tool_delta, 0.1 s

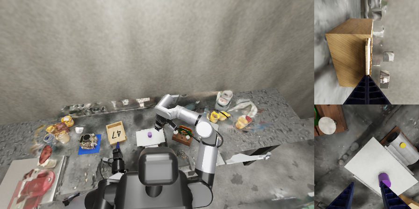R 12 948 533, 0 100 0, -58 0 -82, 45. L -321 1085 483, -25 9 96, -3 -100 9, 3. Camera 1155, -1 78 62, 100 1 0

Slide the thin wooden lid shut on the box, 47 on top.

R500500500500500500501 L499500500500500500514
